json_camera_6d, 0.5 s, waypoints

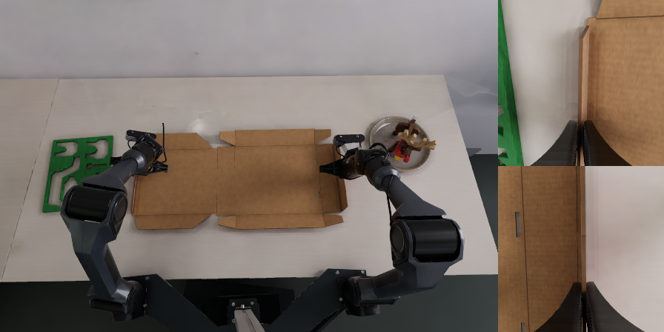R 284 15 961, -1 12 99, 100 -2 1, 2. L -355 15 993, -45 27 85, 89 14 43, 4. Camera 956, 0 -37 -93
{"right": {"position": [0.284, 0.015, 0.961], "rotation": [-0.022, -0.992, 0.123, 1.000, -0.021, 0.010], "gripper": 0.002}, "left": {"position": [-0.355, 0.015, 0.993], "rotation": [0.010, -0.953, 0.302, 0.893, 0.144, 0.427], "gripper": 0.004}}

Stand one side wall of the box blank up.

{"right": {"position": [0.284, 0.015, 0.961], "rotation": [-0.011, -0.992, 0.122, 1.000, -0.010, 0.006], "gripper": 0.000}, "left": {"position": [-0.355, 0.018, 0.996], "rotation": [0.000, -0.949, 0.316, 0.892, 0.143, 0.429], "gripper": 0.016}}
